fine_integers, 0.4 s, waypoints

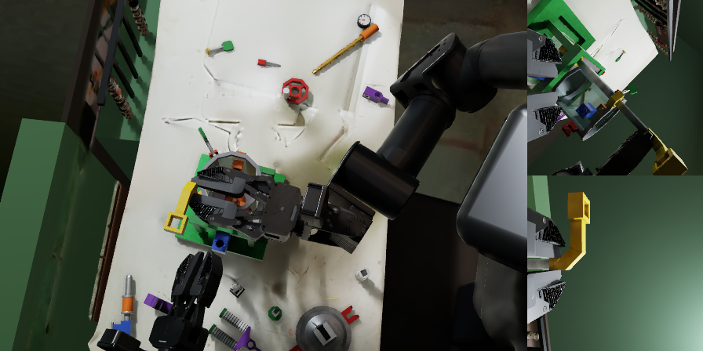R 464 -4 262, 100 -1 0, -1 -100 -1, 14. L 441 83 140, 0 -98 -17, -71 -12 69, 17. Camera 304 198 1105, 8 -29 -96, -97 -26 0
46444,-414,26201,22200,-256,22161,1404,44120,8281,13971,16428,-6860,5726,1712

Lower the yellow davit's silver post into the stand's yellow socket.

46549,-366,25979,22202,-248,22157,0,44095,8309,14041,16434,-6828,5701,1778
